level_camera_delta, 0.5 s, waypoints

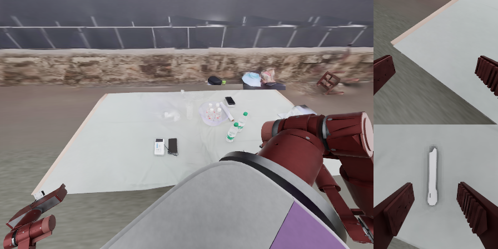R 542 820 450, -15 94 30, 89 0 46, 48. L -727 736 168, -52 60 61, 77 1 64, 92. Base. Head -40 48. Camera 927, 0 74 67, 100 0 0

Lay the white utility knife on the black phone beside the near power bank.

R483589515482502492499 L500500500 B500500500 E500499
